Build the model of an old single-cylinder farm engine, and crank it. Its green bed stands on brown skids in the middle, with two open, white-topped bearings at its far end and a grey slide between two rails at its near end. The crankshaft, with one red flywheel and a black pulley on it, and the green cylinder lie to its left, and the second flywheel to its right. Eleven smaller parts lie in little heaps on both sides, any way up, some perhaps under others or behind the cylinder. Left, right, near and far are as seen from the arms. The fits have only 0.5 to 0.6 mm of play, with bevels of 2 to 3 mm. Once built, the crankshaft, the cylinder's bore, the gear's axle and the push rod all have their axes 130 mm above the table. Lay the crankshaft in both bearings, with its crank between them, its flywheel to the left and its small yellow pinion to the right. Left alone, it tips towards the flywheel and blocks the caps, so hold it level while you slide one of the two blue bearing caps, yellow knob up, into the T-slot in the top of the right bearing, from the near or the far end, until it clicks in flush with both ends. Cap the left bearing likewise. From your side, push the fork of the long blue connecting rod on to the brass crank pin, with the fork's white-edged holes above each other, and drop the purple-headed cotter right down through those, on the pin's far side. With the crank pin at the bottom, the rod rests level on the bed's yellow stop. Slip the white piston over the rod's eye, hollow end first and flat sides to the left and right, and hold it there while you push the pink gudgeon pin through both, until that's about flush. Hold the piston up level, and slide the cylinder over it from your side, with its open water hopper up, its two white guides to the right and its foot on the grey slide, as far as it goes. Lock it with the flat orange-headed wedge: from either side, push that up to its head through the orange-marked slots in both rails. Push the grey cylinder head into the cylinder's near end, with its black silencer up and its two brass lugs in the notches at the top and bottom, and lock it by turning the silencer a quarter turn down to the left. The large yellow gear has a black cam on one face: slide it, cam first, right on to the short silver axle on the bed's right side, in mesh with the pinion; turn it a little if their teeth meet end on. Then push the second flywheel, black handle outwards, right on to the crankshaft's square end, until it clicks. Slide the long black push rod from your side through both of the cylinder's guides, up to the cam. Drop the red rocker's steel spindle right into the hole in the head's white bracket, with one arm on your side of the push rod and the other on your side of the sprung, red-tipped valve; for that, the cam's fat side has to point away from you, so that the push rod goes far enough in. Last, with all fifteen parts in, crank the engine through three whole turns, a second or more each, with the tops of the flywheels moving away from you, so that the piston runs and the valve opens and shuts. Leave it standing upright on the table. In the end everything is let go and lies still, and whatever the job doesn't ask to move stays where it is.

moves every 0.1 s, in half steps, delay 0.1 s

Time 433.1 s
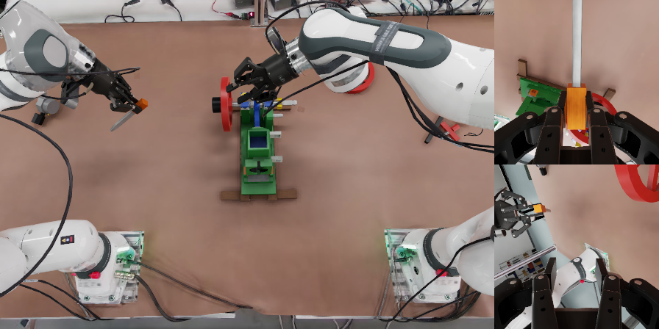C571 R485674358417553481556580480045e614600287 L418692361541591491472522594021e384592254

L566468498480490495490
L568466496478490495490
L578462494476488495490
L562468498482492498490
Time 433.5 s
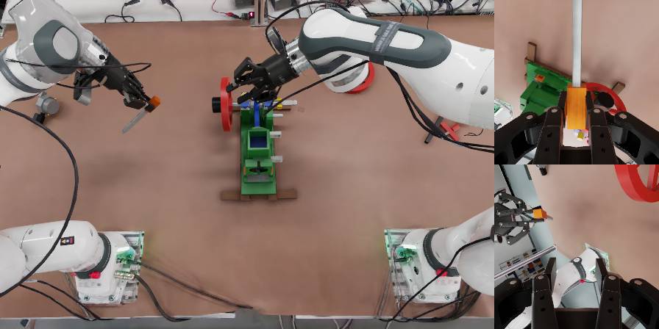C571 R485674358417553481556580480045e614600287 L429688360544589486467531589021e384592256

L566468498482492500490
L570466494480492499490
L580462490478490499490
L564468494482494500490
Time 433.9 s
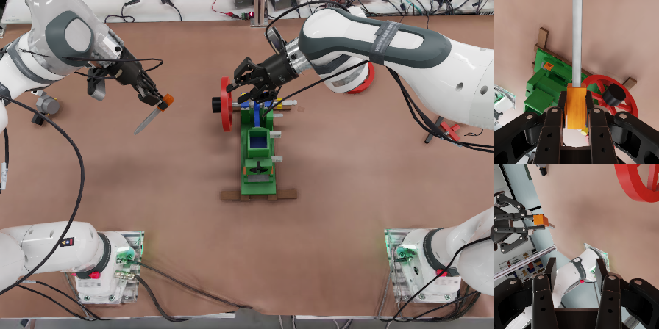C571 R485674358417553481556580480045e614600287 L440684359544587481463538585021e385592259

L566470494484494500490
L570472492484494500490
L582472488482494500490
L566476492484496502490
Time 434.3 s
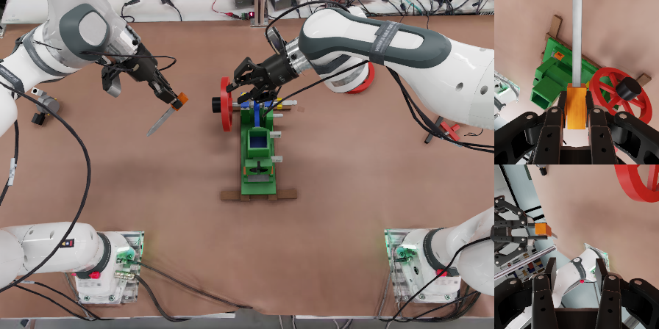C571 R485674358417553481556580480045e614600287 L451680357545586476460543581021e385592262

L570482492484496502490
L570488494486496502490
L570490494486496502490
L554492495488498500490
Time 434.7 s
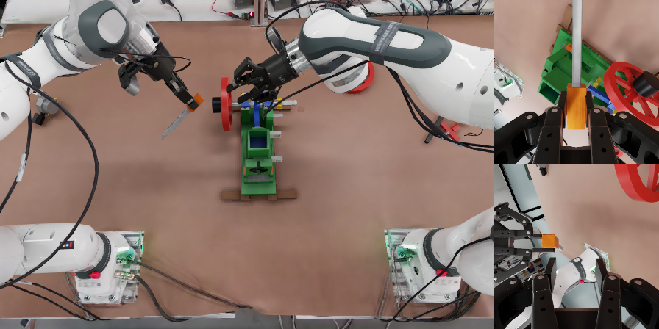C571 R485674358417553481556580480045e614600287 L462679354544585472458547578021e386592266

L546496501492498500490
L540500505494498500490
L536500505
L534500505
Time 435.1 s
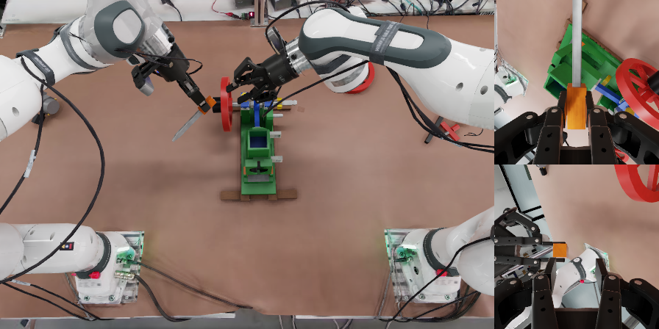C571 R485674358417553481556580480045e614600287 L469680353544584469458550576021e387593270

L526498505
L522498507
L518498506
L518498506
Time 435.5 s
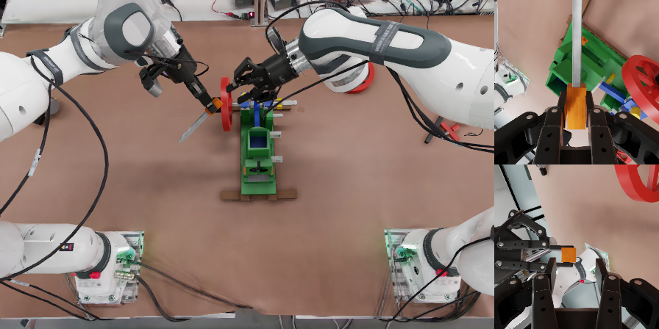C571 R485674358417553481556580480045e614600287 L472680353544584469458550576021e387593271

L520498507
L522498507
L516498506
L510496508
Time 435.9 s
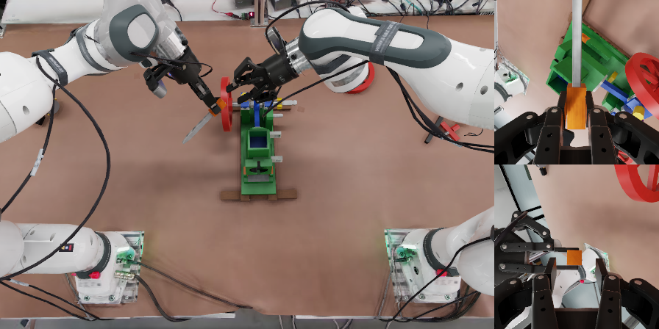C571 R485674358417553481556580480045e614600287 L475681352544584469458550576021e388593272

L504494510
L502494510
L502494510
L502494508
L500494508
L500494508
L500494508
L500494508
L500494508
L500496508
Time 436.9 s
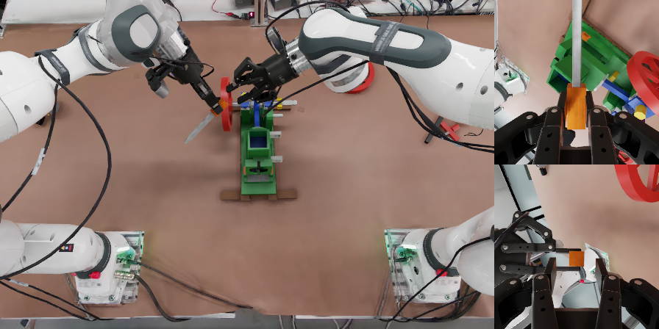C571 R485674358417553481556580480045e614600287 L476681353545584469457550575021e388593273

L500498506
L498500504
L496500502
L496500502
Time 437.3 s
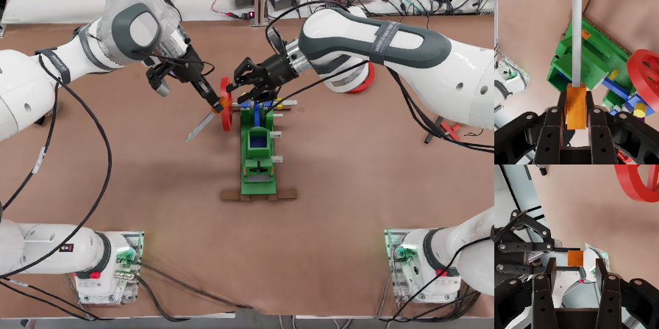C571 R485674358417553481556580480045e614600287 L476680353545584469457550575021e388593273

L496500502
L496500500
L496500500
L494500500
L494500500
L494500500
R494502498500502500500 L494500500
R490504496 L494500500
R484508496 L494500500
R478510495 L494500500
R474514495 L494500500
R472516499 L494500500
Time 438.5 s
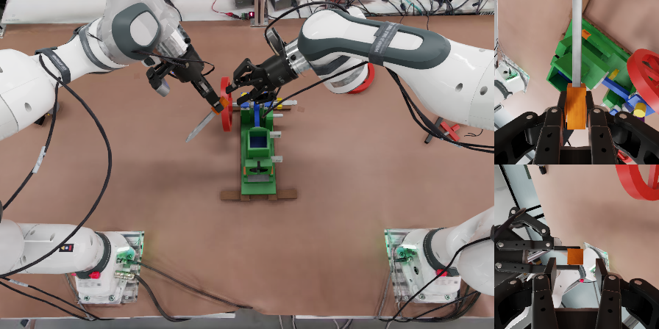C571 R484674357417553481556580480045e614600287 L476680354545584469457550575021e388593274

R468520501 L496500500
R466522503 L496500500
R470522507
R468522507
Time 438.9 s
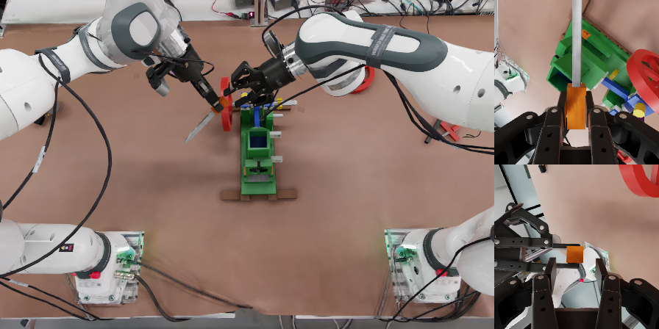C571 R483675356417553481556580480045e613600287 L476680354545584469457550575021e388593274

R466522509
R466518511
R468514511
R470512513
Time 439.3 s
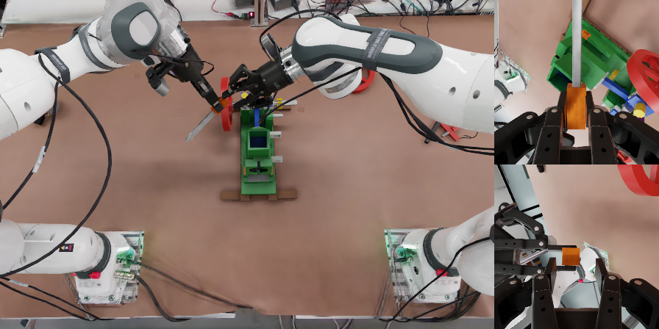C571 R482677355418553481556580480045e613600287 L476680354545584469457551575021e388593274

R472510515
R472508515
R472508515
R472508515
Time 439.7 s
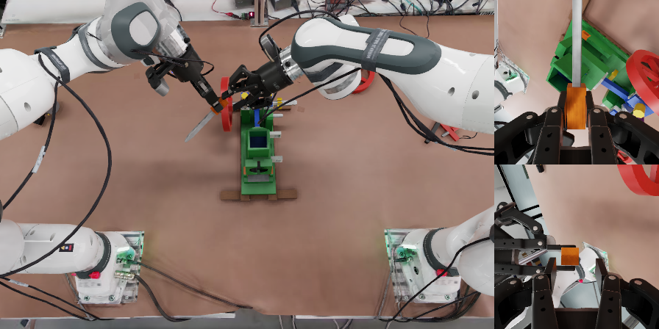C571 R482677355418553481556580480045e613600287 L476680354545584469457550575021e388593274

R472508515
R472508515
R474510513
R482508512
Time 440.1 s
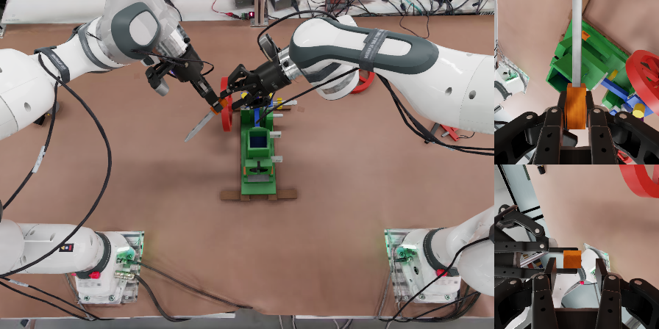C571 R480677356417553482556580479045e612601288 L475680354544584469457550575021e388593274

R490506508
R496500506
R500496502
R500496502
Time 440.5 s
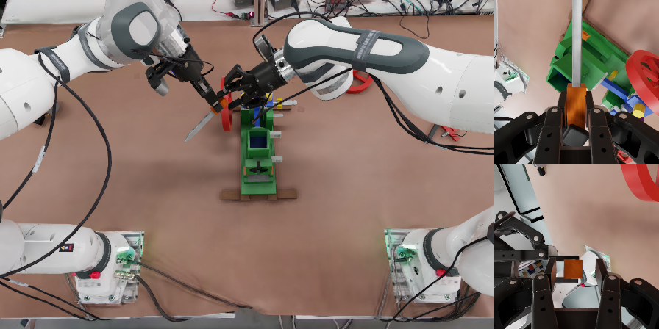C571 R478678357417553482556580479045e610602289 L475680354544584469457550575021e388593274

R500496502
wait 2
R502498500500502500460
R502498500500502500460
R502498500500500500460
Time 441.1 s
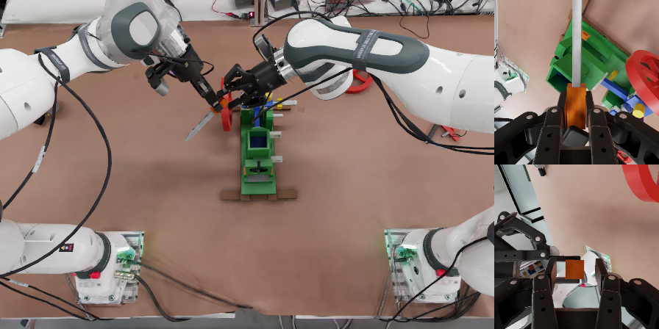C571 R478678357417553482556580479028e610602289 L475680354544584469457550575021e388593274

R502498498500500500473
R504500498500500500480
R504500498500500500480
R504502498500500500480
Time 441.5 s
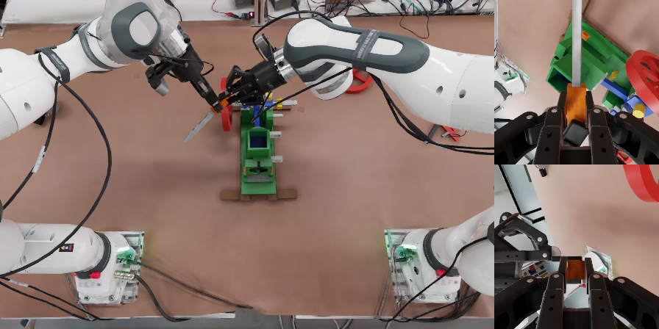C571 R478678357417553482555580479020e610602289 L476680354544584469457550575021e388593274

R504502498
R504500498
R504500498
R504502498
R504502498
R504502498
R504502498
R504500498
R504500498
R504500498
R504500498
R504502498
R504502498
R504502498
R504500498
R504500498
R504500498
R504500498
R504502498
R504502498 L500500500500498500518
R504502498 L500500500500498500518
R504500498 L500500500500498500518
L500500500500500500509
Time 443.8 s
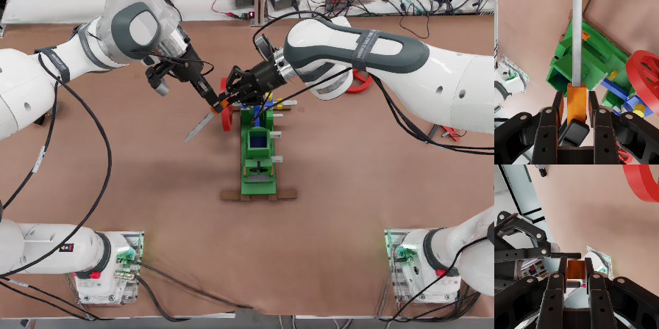C571 R478678357417553482556580478020e610602289 L476680354544584469457550575039e388593274

hold
R502496500
R502494500
R502494500
R502494500
R502494500
R502494500
R502494500
R502494500
R502494500
R502494500
R500494500
R500496498
R500496498
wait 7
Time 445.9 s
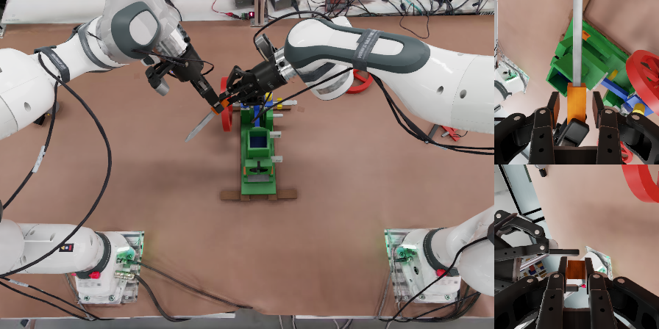C571 R478678357417553482555581479020e610602289 L476680354544584469457550575039e388593274

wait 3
R512504498 L496492504
R522506497 L490482508
R538510493498500498490 L484468512
R552512489496500498490 L478456517
R571510482492502498490 L465440525
R583510476488504498490 L457430529
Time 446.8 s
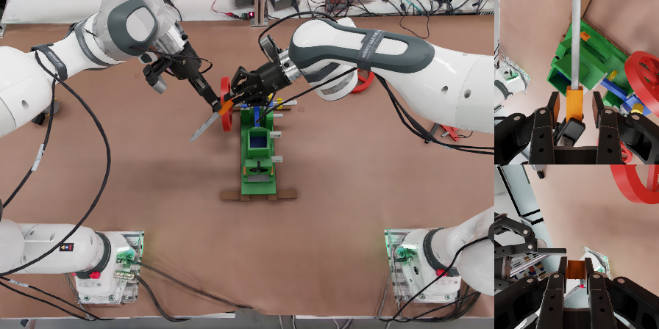C571 R484680357417553483556579476020e614600287 L473676355544584468457551574039e387593274

R597504469484506496490 L437440528504504504508
R603498463482506496490 L423456528506508506508
R599494461480508495490 L419468522508508506507
R599488463476510495490 L415482520508508506500
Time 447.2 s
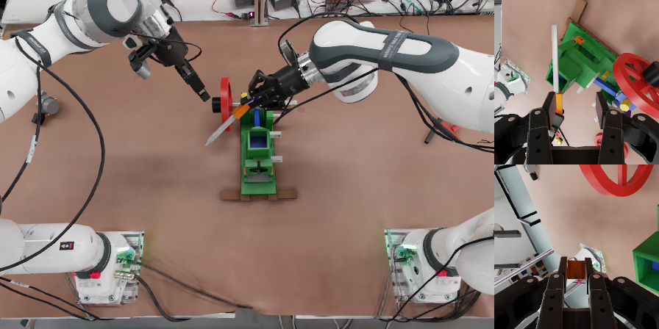C571 R498681354417554482556577470020e621597282 L462672360541585468458549576046e386593275

R599486465472512495490 L409490518508510506500
R601484469470514493490 L404494517510510508500
R577488474476510495490 L428492510508508506500
R577492480474512493490 L428494510508510508500
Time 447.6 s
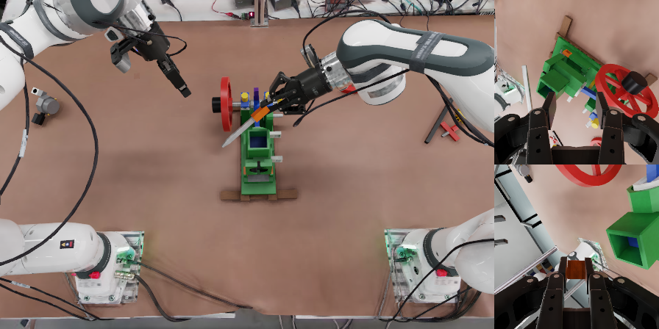C571 R510679351417552482555573458020e628594277 L450674364537587468460546579046e384593275

R581496482472512491490 L424500510510512510500
R590498484468514491490 L414504514510514510500
R574498488474510491490 L434498510508510506500
R578504490474512491490 L430502510508510508500
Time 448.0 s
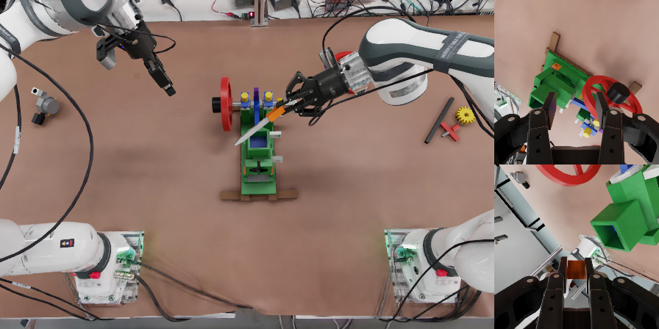C571 R520679351416551481552566446020e633593273 L439676366531590469464542583046e383593275

R584510490472512491490 L424508512510512510500
R594516491468514491490 L414514516510514512500
R576512490474510491490 L434510510508510508500
R578518490474512493490 L432514512508512508500
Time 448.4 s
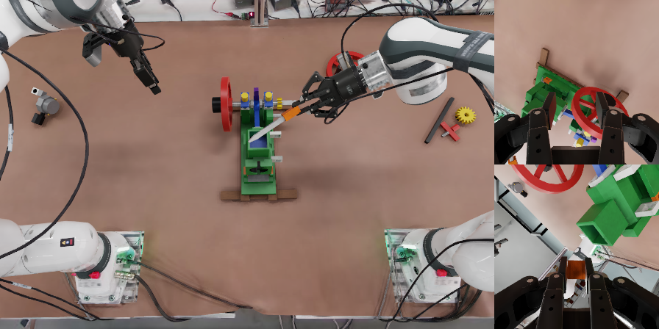C571 R530681352416550481549560437020e636592270 L429678369525592470466537586046e383593276

R580526490474514493490 L428518514508514508500
R588534488472514491490 L419524520510516510500
R574526488476512493490 L435518518508512508500
R572532486474512493490 L435522522508510508500
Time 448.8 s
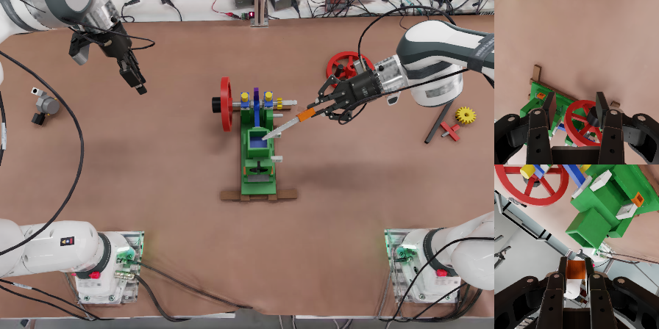C571 R542687352415549483544551426020e639592269 L418681371518594471471533590046e382593276

R572538484472514493490 L431526528510512508500
R579546482470516493490 L423532532510514510500
R563536482476512495490 L439526526508510506500
R559540478476512495490 L435528528508510506500
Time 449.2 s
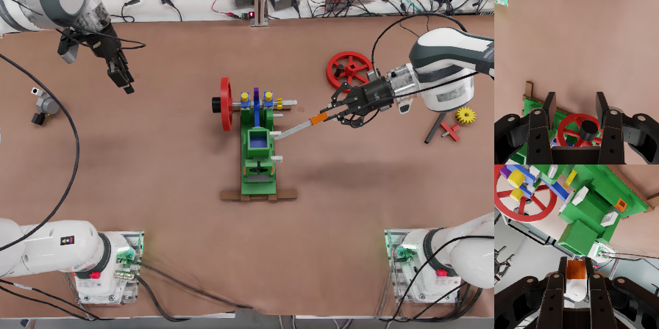C571 R551694352414549485539544419020e640592269 L408685374512596473475529592046e381593277

R555544475474514495490 L431530532508512508500
R559552474470518497490 L419532536510514510500
R545538479476514497490 L439524528508510506500
R541542479474516499490 L439526528508510506500
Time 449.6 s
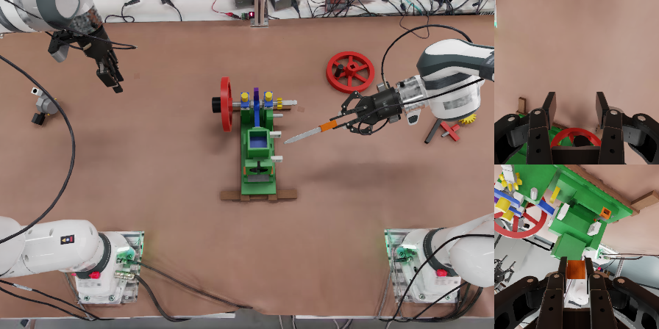C571 R559702349414549486534535413020e641592269 L398689378507597475479525594046e380594279

R535546479474518499490 L433528530508510506500
R537558475470522501490 L421530536510512508500
R529548481476516499490 L439524528508508506500
R529558479476518499490 L435526528508510506500
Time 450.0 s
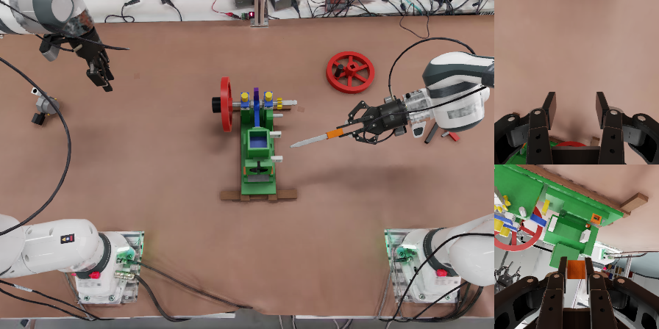C571 R565709345413547489525525407020e641592270 L387693382502598478484522596046e378594282

R527568479476518499490 L431528532508512508500
R529582475474522497490 L421530536508514510500
R523570481480516497490 L439524528508510506500
R519572478482514498490 L437526530508510506500
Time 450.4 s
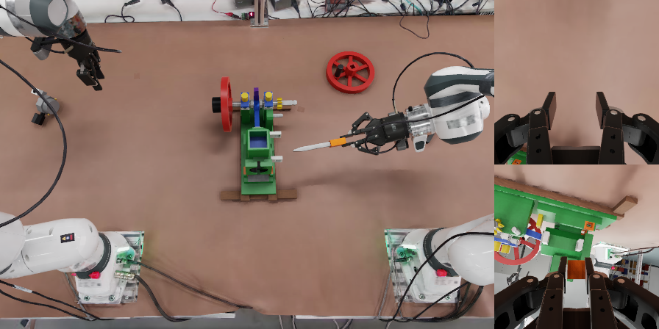C571 R568717341412546493517516403020e640593272 L378697386497598480488519597046e377595284

R517574476484514500490 L431526532508510508500
R517582470482516500490 L421530536510512510500
R515568476486510498490 L439522528508510508500
R511566476488508498490 L437526528508510506500
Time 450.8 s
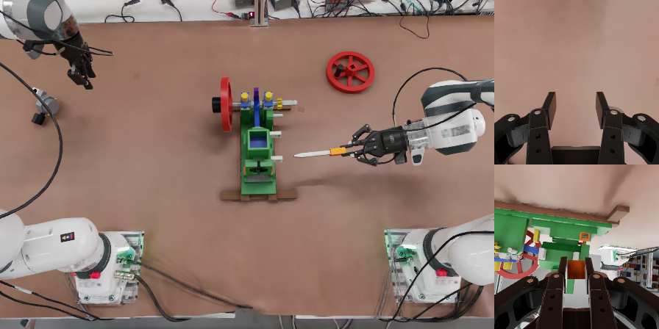C571 R570727335411546496509508401020e638593278 L367701390492598484493516598046e375596287

R505560478490508498490 L431526530508512508500
R501562476490508500490 L419530534510514510500
R499550476492504498490 L437522528508510508500
R491548476492502500490 L435524528508510506500
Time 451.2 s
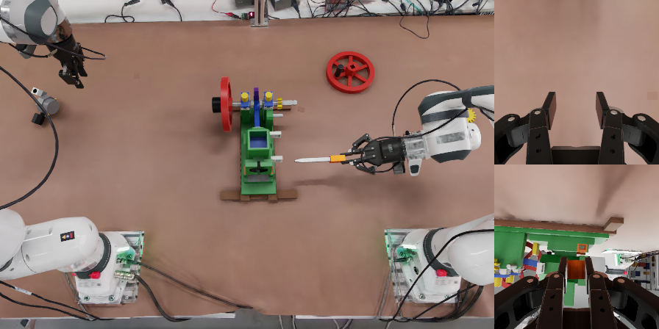C571 R571734333411546499504505400020e635595283 L356706394487598487498513599046e373597290

R481544477492502500490 L431526530508512508500
R475546477492502500490 L419528534510514510500
R479538479492500500490 L437522526508510508500
R474534483494498500490 L433524526508508506500
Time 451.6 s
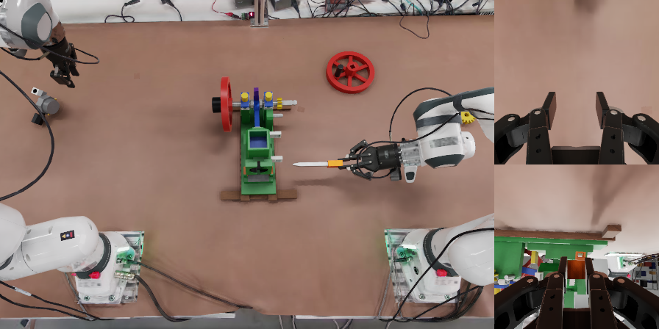C571 R569738330412547500501503400020e632596287 L347709397483598490503510599046e371598293

R470528491 L429524530508510508500
R464526495 L417526534508512508500
R468522497 L435520528506508506500
R468522499 L433522530506508506500
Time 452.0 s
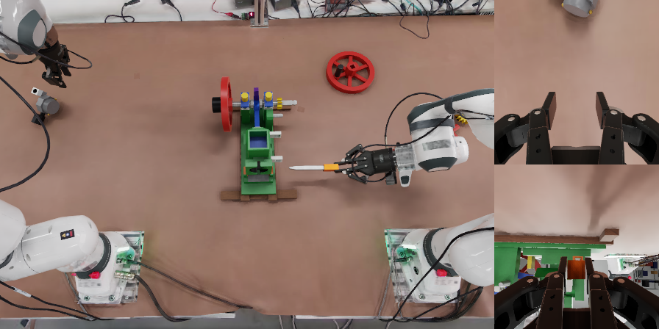C571 R566740329412547500501502400020e630597289 L337714400480598493507508599046e369600295

R470524503 L427522536508508508500
R468524503 L417524542508510508500
R472522503 L433516538508508506500
R474522501 L429518538506508506500
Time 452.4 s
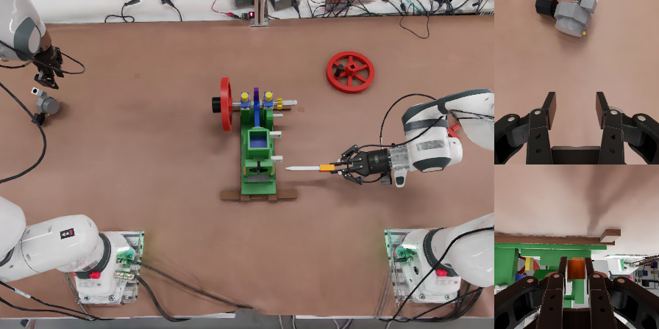C571 R563742329411546500501502400020e628598291 L327718402476597496511506599046e366602298

R474522501 L423520542506508506500
R474524501 L413524544506508508500
R476522499 L431518538506506506500
R478522499 L427522540506504506500
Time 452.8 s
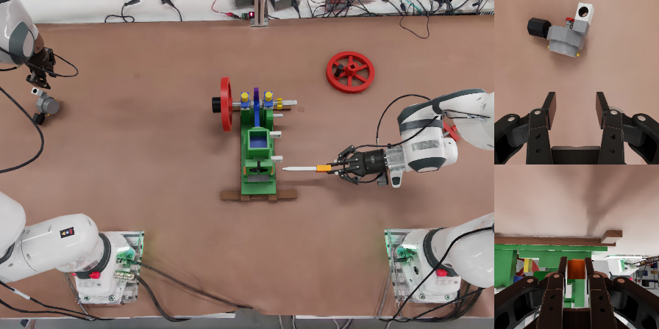C571 R561743329411546500501502400020e626598292 L316723405474597499514505599046e362605303

R478520501 L423524540506506506500
R476520501 L413526544508506506500
R480518501 L429520538506506506500
R482518500 L427524536506504506500
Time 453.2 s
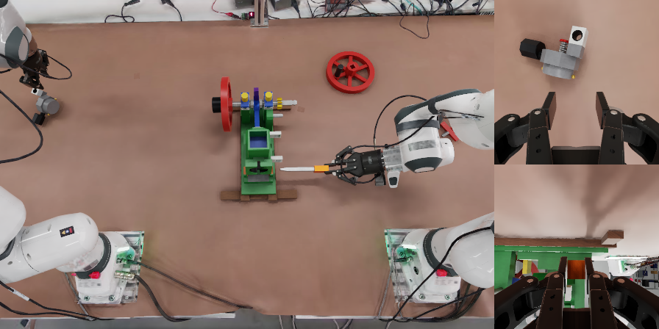C571 R559744329411546500501502400020e625599293 L307727408472596501517504599046e359608306

R486516500 L429526536506504506500
R488516502 L429526538506506506500
R490514502 L443518532504504506500
R490514502 L453520529504502504500
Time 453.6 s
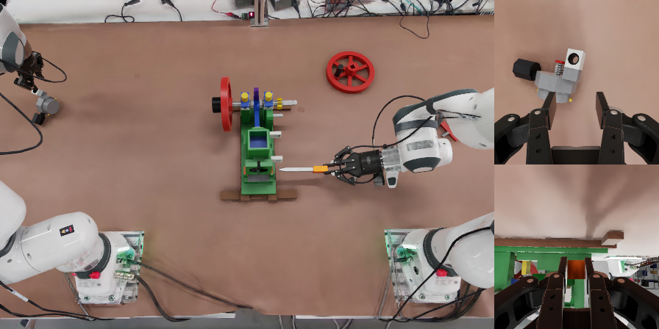C571 R559744329411546500501502400020e624599293 L299732410471596502519503598046e356612310

R490514500 L465522527504502504500
R490514500 L469520525504502504500
R490514500 L471520523504502504500
R490514500 L475510521504502504500
